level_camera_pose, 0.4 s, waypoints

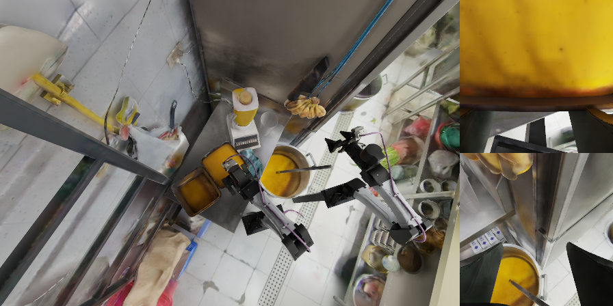R 501 943 341, -40 25 88, 91 0 41, 83. L 38 1072 135, -26 89 36, 80 -1 60, 87. Camera 1156, -1 96 26, 100 1 0
R625736335460525588591500541083 L509768284474589536580499560087

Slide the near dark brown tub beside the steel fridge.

R625736335460525588591500541084 L499764299469586540578499563087
